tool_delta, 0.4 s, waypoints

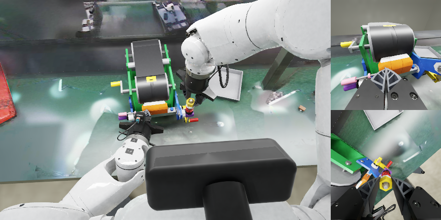R 87 660 417, -2 100 -2, 72 0 -69, 27. L -69 737 417, 11 42 90, 99 1 -12, 0. Camera 872, 0 87 50, 100 0 0

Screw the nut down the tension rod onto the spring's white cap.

R498503503499500601473 L500500500
